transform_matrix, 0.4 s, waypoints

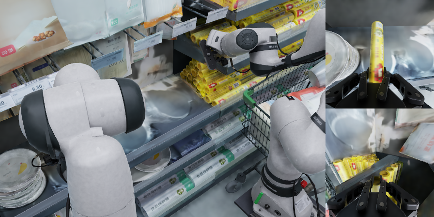R 545 -513 274, 70 -32 -63, 66 -3 75, 25. L 551 204 96, 38 -14 -92, -14 -99 9, 48. Camera -264 384 1052, 58 -45 -68, -61 -79 0
right matrix: 0.259 0.662 0.703 0.545 0.946 -0.027 -0.323 -0.513 -0.195 0.749 -0.634 0.274; gripper: 0.025
left matrix: 0.916 -0.137 0.377 0.551 -0.091 -0.986 -0.138 0.204 0.391 0.092 -0.916 0.096; gripper: 0.048

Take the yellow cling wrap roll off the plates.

right matrix: 0.259 0.663 0.702 0.546 0.945 -0.026 -0.325 -0.514 -0.197 0.748 -0.634 0.274
left matrix: 0.917 0.045 0.397 0.564 0.060 -0.998 -0.026 0.154 0.395 0.048 -0.918 0.063; gripper: 0.008
